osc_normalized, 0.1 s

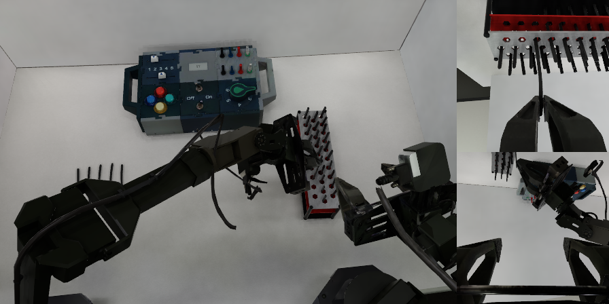R 168 -247 385, 79 22 -57, -23 97 6, 71. L 286 -234 188, 5 -67 -74, 100 0 7, 3. Camera -31 -39 931, 43 -2 -90, -9 -100 -2

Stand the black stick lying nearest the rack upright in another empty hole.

[0.000, 0.000, 0.000, 0.000, 0.000, 0.000, -1.00, 0.004, 0.003, -0.009, 0.000, 0.000, 0.000, 1.00]
